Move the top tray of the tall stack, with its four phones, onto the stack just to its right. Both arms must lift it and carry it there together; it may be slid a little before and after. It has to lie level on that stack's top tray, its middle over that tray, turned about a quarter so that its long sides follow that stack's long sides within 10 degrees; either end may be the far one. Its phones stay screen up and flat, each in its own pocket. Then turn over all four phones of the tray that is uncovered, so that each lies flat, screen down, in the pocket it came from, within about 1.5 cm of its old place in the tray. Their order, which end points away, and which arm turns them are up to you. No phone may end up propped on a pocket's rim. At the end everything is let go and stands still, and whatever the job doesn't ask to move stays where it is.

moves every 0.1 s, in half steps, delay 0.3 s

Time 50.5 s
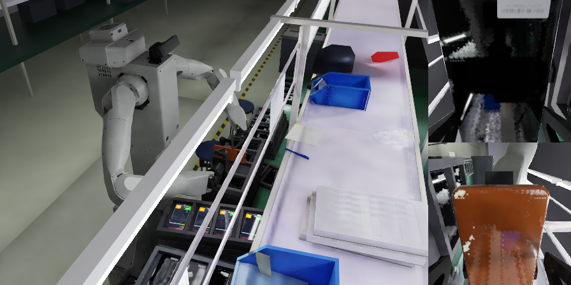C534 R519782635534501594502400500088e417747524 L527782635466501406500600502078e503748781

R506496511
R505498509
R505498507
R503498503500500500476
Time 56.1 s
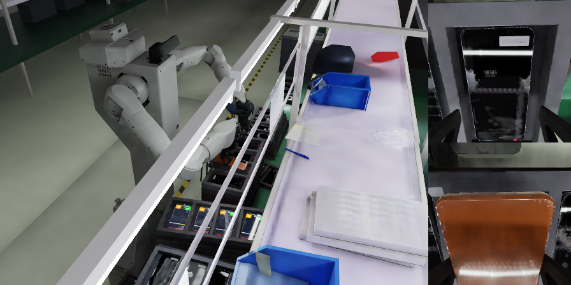C534 R522805651489599503532501595078e475741555 L544805706500600499532501595075e498719801

L510494499
hold
L499504503
L499504503
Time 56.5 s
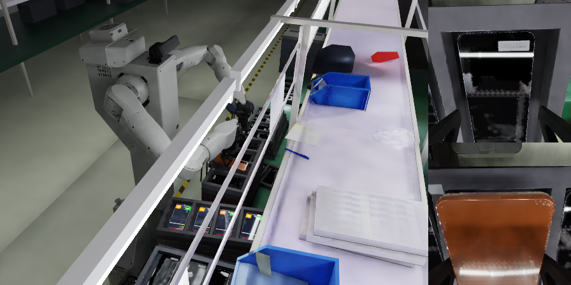C534 R523805651489599503533501595078e475741555 L544806706499600500533501595075e499719800

hold
hold
hold
R501508502 L516508497500498500500
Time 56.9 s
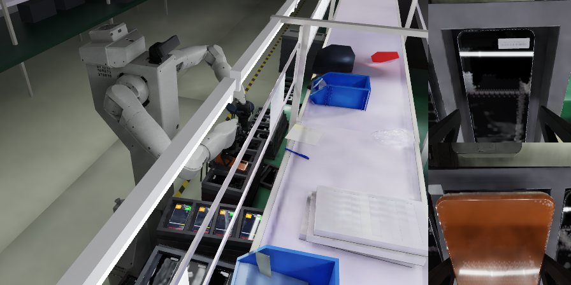C534 R523805651489599503532501595078e475741555 L544806706500600500533500595075e500719800

R503518503 L530516494498498501500
R501526502 L535520490496498501500
R500532500 L530518487
R503528497 L515520488499500503504
R509522495 L502524487
R509512497 L495516491
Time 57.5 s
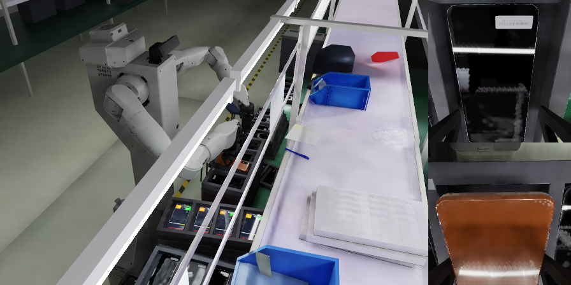C534 R524807652490599503532501595078e476742556 L549809705500600499530501595075e502721798

R508510497499500496490e493514505 L494512496500500500507
R508514497e491518503 L496510499500500500506
R500516500497500492490 L496512501
R495522498494500489490 L496516499
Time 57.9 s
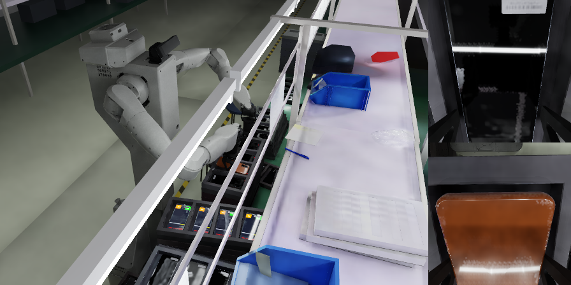C534 R525811651490599502532501595078e475744557 L551812703499600498531502595079e504722795

R496514499497500491490 L496516501
R494514500497500491490 L497514503503500501500
R499514496496502489490e483524500 L499514504504500501500
R497512497497502492490e481526500 L499510504
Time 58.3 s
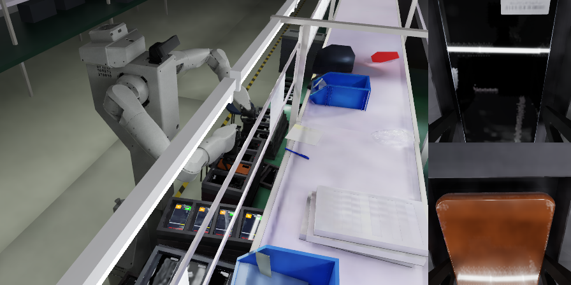C534 R526814651496600500531501595078e474746558 L551814704500600498531502595083e504723795

R491512499 L498506501
R492510496
R498502494
R498502494
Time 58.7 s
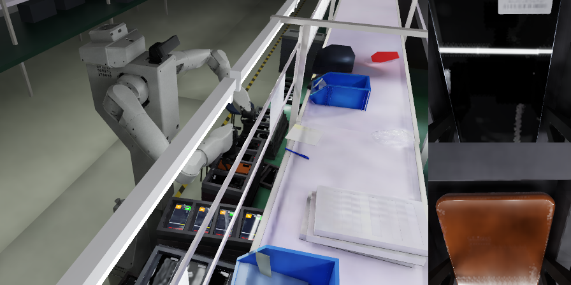C534 R526815652503600499531500595078e472749558 L551816704500600500531500595083e504724794

R501502496
R501502496
hold
R499502498500500500514 L498502501500500500480
R499502498500500500506 L498502501500500500480
L499502503500500500487
L498502501500500500487
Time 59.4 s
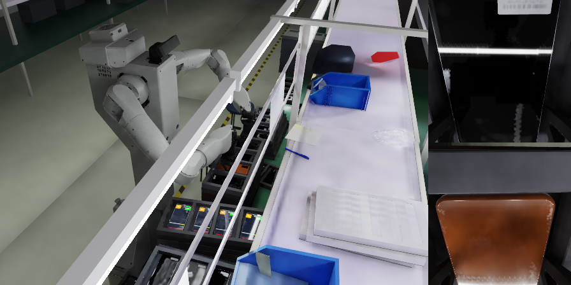C534 R525816652503600499532500595078e471750558 L551816704500600500531500595080e504724794

L499500503502500499487
hold
hold
R498496501 L503498501
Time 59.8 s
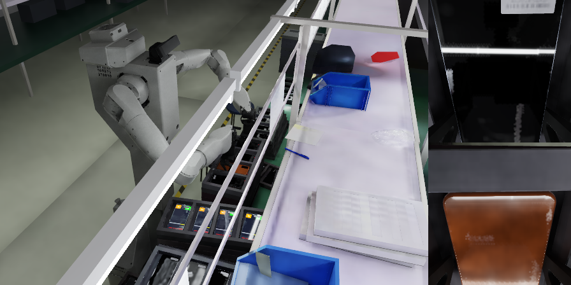C534 R525816651502600498532501595084e471749557 L551816704500600500531500595078e504724794

R499492498 L507498502
R499480498 L509490501
R499468498 L513482500
R503456497 L513472502
R505452496501500497500 L511464500
R503458497511500494500 L509454495
R500464494519500493500 L508446493496500499490
R498476488527500493500 L505446479485500501490
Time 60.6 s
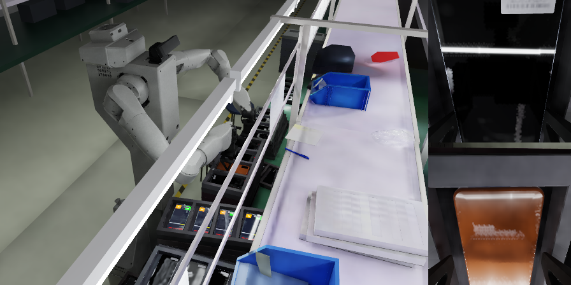C534 R525810651502600499531500595084e471747556 L551816705500600502531498595078e504724794

R498484484531502491500 L502448470476500504490
R494490483531502491500 L496456459467500509490
R493490486531500491500 L493462456463500511490
R492488488533500491500 L492466454463500511490
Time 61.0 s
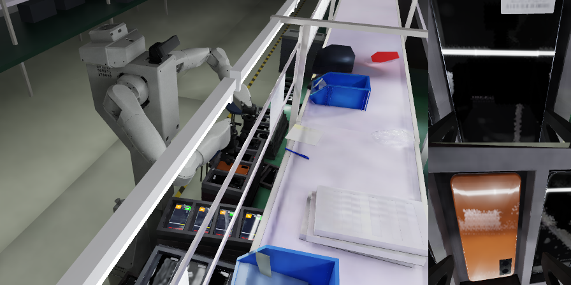C534 R527801652509598515531483594084e467745549 L551809703498600496531504595078e503721796

R493488487533500491500 L488470455463500511490
R493490486531500491500 L487474456463500511490
R493492486531500491500 L489472457463500511490
R493490487533500491500 L491470457464500513490
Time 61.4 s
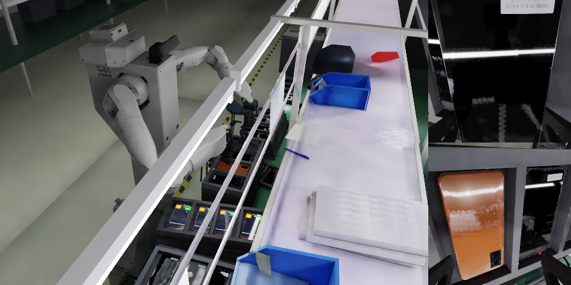C534 R526798651516591539528458586084e455747541 L548802693490595471529531590078e501720798

R493490487531502491500 L490468455462500513490
R493492486531502491500 L490468453462502511490
R494490489533500491500e440520485 L488470453462502511490
R493490487531500491504e442522491 L485470452462500511490
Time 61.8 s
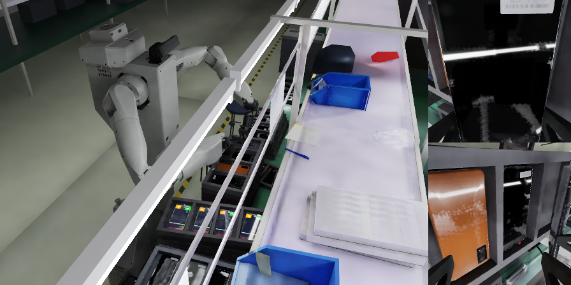C534 R526794650523577560524436573084e444749534 L544798683482583447525556579078e499720800

R490494491532500493500 L485470450462500513490e507506491
R490496491532500493500 L485468446462502513490e512510487
R494494489531500491500 L493462445461502510490
R498492488533500491500 L496454442459500510490
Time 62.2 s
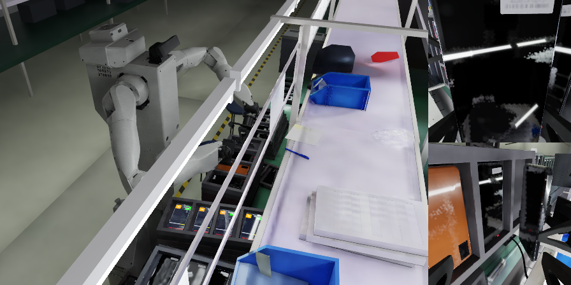C534 R526789649529557577517418555085e433752531 L541794675475564428519576561078e498722800

R496492489531500491500 L490464446462500511490
R494494489531500491500 L483472447462502513490
R495492491531500491500 L486470448460500514490
R497500492518500496500 L496474463474500509490
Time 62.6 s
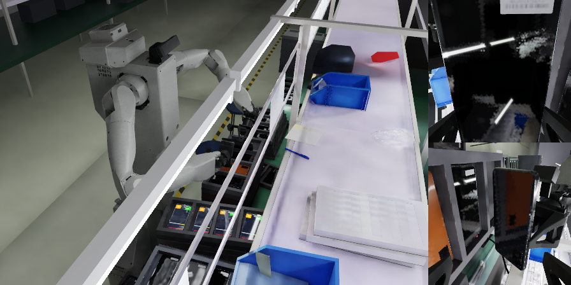C534 R526785648532534588510406533086e425755531 L539789666470541414513591539078e500726797

R496502495514500497500 L495476468479500505490
R497494497518500496500 L498472469477500506490e517508481
R499492496518500496500 L498468469475500507490e518508479
R497504499510500499500 L501472474484502503490
